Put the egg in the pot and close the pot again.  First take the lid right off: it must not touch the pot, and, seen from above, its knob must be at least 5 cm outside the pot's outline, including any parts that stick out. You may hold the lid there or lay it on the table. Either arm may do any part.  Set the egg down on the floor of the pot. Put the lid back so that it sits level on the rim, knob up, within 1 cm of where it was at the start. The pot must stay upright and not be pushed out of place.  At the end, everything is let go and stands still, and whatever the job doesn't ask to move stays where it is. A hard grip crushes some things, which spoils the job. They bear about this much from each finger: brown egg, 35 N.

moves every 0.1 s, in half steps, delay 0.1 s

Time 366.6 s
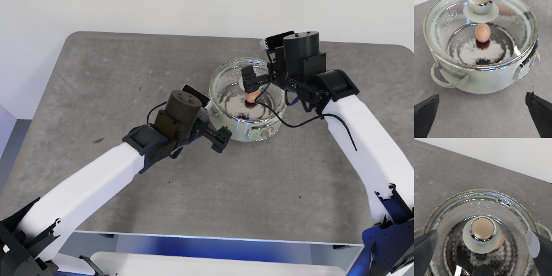C563 R537634367475563574594498533087 L506649338547565560579500438087

done
